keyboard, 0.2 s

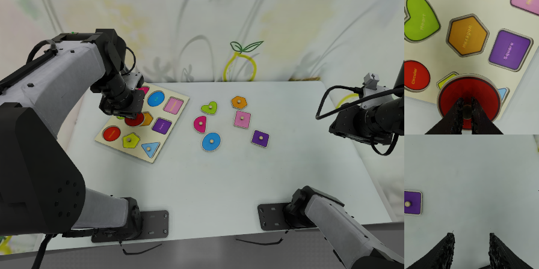R 363 395 231, 11 93 35, 95 0 -32, 33. L -190 465 312, 0 99 13, 100 1 -8, 10. Camera 578, 3 88 47, 100 -4 0

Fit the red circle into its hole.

L> a29 f1 w1 x10
